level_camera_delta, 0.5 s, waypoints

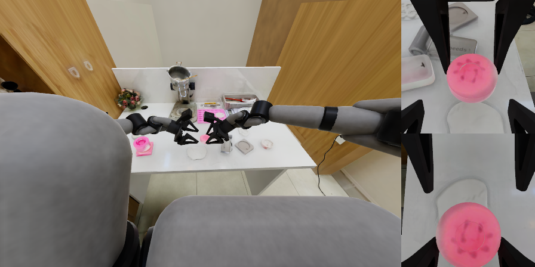R 37 423 379, -68 73 0, 1 1 100, 47. L -20 411 384, 86 51 1, 1 1 -100, 68. Base. Camera 534, 0 72 70, 100 0 0

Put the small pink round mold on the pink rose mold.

R500498501500500500456 L504501500500500500499
